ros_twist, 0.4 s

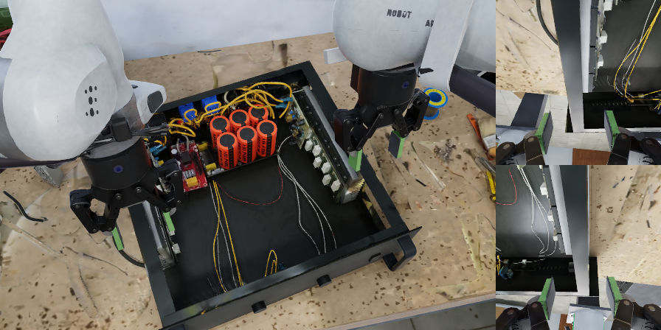R 517 -229 160, -35 1 -94, 16 -98 -7, 66. L 459 129 165, -35 -4 -94, 18 -98 -3, 65. Camera 204 30 771, 48 -9 -87, -19 -98 0

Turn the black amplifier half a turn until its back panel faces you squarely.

right_twist: {linear: {x: 0.036, y: 0.010, z: -0.001}, angular: {x: -0.01, y: -0.39, z: 0.01}}
right_gripper: {position: 0.066}
left_twist: {linear: {x: 0.089, y: 0.013, z: -0.003}, angular: {x: 0.05, y: -0.38, z: 0.00}}
left_gripper: {position: 0.066}
